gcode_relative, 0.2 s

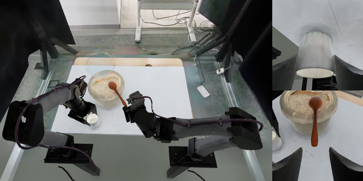R 170 12 197, 82 53 -21, 55 -84 0, 48. L 163 221 52, -7 -12 -99, 90 -44 -2, 63. Camera -199 -39 883, 56 2 -83, 3 -100 -1

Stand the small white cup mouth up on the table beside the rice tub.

T1 G91 G1 X8.0 Y10.2 Z-9.2 A0.2 B-0.6 C0.1 S40.3
T2 G91 G1 X-0.4 Y0.1 Z-2.7 A0.0 B0.0 C0.0 S50.8
